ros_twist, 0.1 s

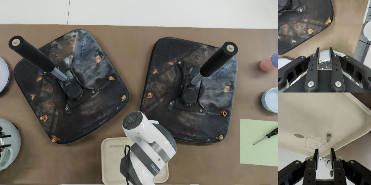R 283 -81 51, -49 -32 -81, 59 -81 -4, 27. L 377 439 273, 0 -1 -100, -100 -7 0, 26. Camera 450 15 874, 15 -1 -99, 1 -100 1

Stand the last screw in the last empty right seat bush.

right_twist: {linear: {x: 0.002, y: 0.007, z: -0.027}, angular: {x: 0.00, y: 0.00, z: 0.00}}
right_gripper: {position: 0.027}
left_twist: {linear: {x: 0.000, y: 0.000, z: 0.000}, angular: {x: 0.00, y: 0.00, z: 0.00}}
left_gripper: {position: 0.026}
